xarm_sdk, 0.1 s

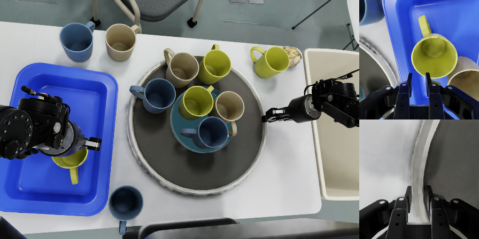R 355 -302 43, -1 24 -97, -5 97 24, 25. L 245 273 150, 7 -16 -98, 18 97 -15, 25. Camera 149 207 874, 21 -24 -95, 0 -97 24
right.set_servo_cartesian([354.8, -301.9, 42.7, 165.9, 0.3, -177.3])
right.set_gripper_position(243)
left.set_servo_cartesian([245.2, 273.2, 150.5, -171.5, 5.6, 170.2])
left.set_gripper_position(242)

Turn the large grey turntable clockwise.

right.set_servo_cartesian([353.0, -299.8, 37.7, 166.0, -0.1, -176.9])
right.set_gripper_position(198)
left.set_servo_cartesian([225.8, 304.6, 146.3, -172.8, 3.0, 186.1])
left.set_gripper_position(252)
